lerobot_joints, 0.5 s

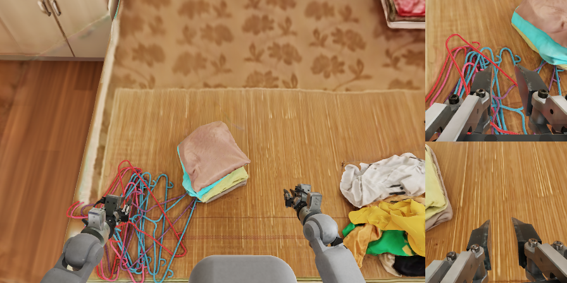R joints -71 57 21 106 49 -41 17, 494 -252 152, 68 15 -72, 8 -99 -13, 24. L joints 104 -34 -48 -124 -57 28 -6, 409 332 269, 74 -19 -65, -21 -98 4, 24. Camera 16 48 1469, 46 0 -89, 2 -100 1
{"right_j1.pos": -70.8, "right_j2.pos": 57.0, "right_j3.pos": 21.2, "right_j4.pos": 105.6, "right_j5.pos": 49.1, "right_j6.pos": -41.1, "right_j7.pos": 16.9, "right_grip.pos": 27, "left_j1.pos": 104.0, "left_j2.pos": -33.8, "left_j3.pos": -47.6, "left_j4.pos": -124.4, "left_j5.pos": -57.4, "left_j6.pos": 28.3, "left_j7.pos": -6.4, "left_grip.pos": 27}

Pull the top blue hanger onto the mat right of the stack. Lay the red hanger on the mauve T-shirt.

{"right_j1.pos": -66.2, "right_j2.pos": 57.8, "right_j3.pos": 10.7, "right_j4.pos": 110.8, "right_j5.pos": 67.9, "right_j6.pos": -41.5, "right_j7.pos": 40.2, "right_grip.pos": 27, "left_j1.pos": 102.6, "left_j2.pos": -30.7, "left_j3.pos": -42.7, "left_j4.pos": -121.6, "left_j5.pos": -61.9, "left_j6.pos": 26.2, "left_j7.pos": -11.8, "left_grip.pos": 26}
